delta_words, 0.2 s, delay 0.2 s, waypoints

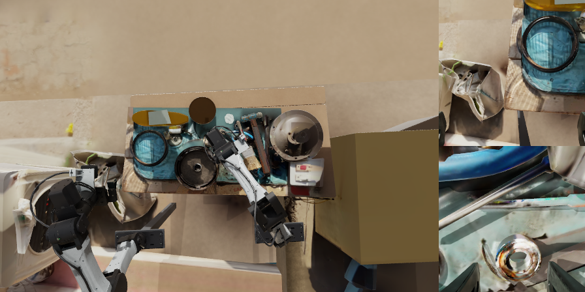R 28 1231 13, 2 100 -3, 61 -3 -79, 49. L -398 954 -77, -3 90 44, 100 1 4, 98. Camera 1259, 0 100 5, 100 0 0

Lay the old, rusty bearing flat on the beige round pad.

R right 5 down 14 ccw 1 close 1 L right 0
